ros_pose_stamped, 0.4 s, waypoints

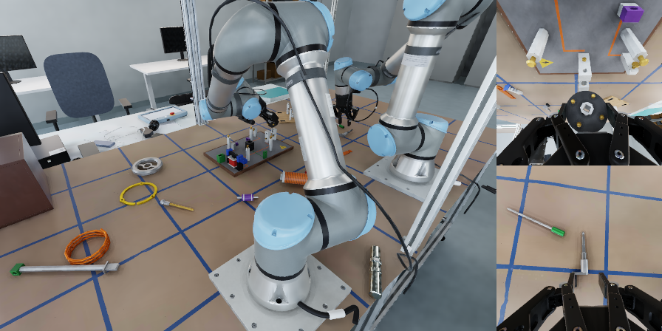R 377 -479 80, -7 -27 -96, -99 -9 10, 45. L 569 -142 122, 3 -71 -70, 100 3 1, 70. Camera -235 641 579, 66 -52 -54, -63 -78 -1
right_pose: {position: {x: 0.3772, y: -0.4793, z: 0.0800}, orientation: {x: 0.735, y: -0.664, z: 0.065, w: 0.125}}
right_gripper: {position: 0.0446}
left_pose: {position: {x: 0.5693, y: -0.1417, z: 0.1220}, orientation: {x: 0.645, y: 0.660, z: -0.266, w: 0.280}}
left_gripper: {position: 0.0701}

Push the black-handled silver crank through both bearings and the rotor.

right_pose: {position: {x: 0.3770, y: -0.4792, z: 0.0798}, orientation: {x: 0.735, y: -0.664, z: 0.065, w: 0.125}}
right_gripper: {position: 0.0439}
left_pose: {position: {x: 0.5689, y: -0.1417, z: 0.1065}, orientation: {x: 0.645, y: 0.660, z: -0.265, w: 0.280}}
left_gripper: {position: 0.0305}
